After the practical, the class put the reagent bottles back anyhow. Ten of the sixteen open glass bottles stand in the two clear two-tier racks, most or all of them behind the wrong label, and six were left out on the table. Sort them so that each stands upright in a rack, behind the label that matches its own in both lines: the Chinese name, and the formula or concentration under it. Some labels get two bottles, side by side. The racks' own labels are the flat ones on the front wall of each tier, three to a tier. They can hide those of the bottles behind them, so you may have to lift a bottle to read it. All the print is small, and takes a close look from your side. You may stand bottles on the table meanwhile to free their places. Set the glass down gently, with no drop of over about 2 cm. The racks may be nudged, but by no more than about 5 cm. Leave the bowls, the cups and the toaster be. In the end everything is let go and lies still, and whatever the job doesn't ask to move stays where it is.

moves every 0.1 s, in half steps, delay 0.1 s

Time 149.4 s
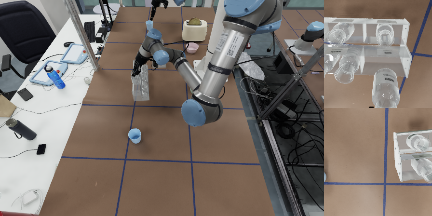C555 R473691630466594502496500400087 L450696458450587496508500400039

L506550502
L504552500
L502556500
L502568498
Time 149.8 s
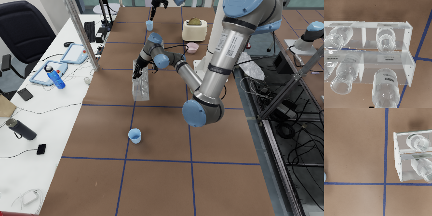C555 R473691630466594502496500400087 L450702458450587496508500400039

L502580498
L502580498
L502574498
L502554498
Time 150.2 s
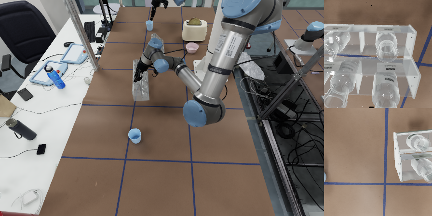C555 R473691630466594502496500400087 L450711458450587496508500400039

L502536498
L500522498500500500514
L500512498500500500512
L500508498500500500512
